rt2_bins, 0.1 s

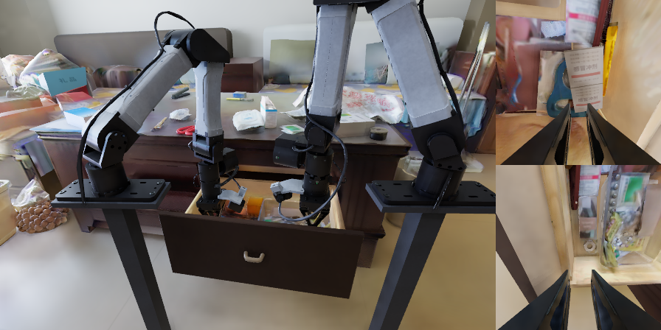R 95 -117 390, 1 0 -100, 99 -17 1, 32. L 187 156 301, -15 -4 -99, -98 10 15, 24. Camera -408 1 801, 89 7 -45, 6 -100 -3

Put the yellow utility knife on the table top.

0 128 128 128 128 128 127 168 123 127 128 127 134 129 184
